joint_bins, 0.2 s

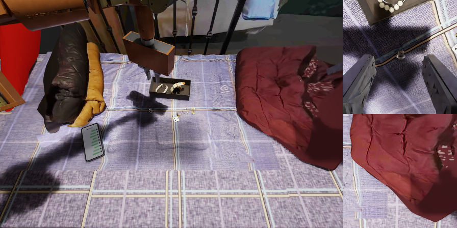R joints 158 -68 -64 -115 15 127 -4, 428 -460 327, 28 0 -96, 2 -100 1, 84. L joints -15 90 -27 -47 -50 87 -31, 531 72 174, -5 1 -100, -47 -88 1, 30. Camera 170 2 586, 45 0 -89, 0 -100 0

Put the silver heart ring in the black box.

128 128 128 128 128 128 128 254 133 129 128 131 131 122 129 91
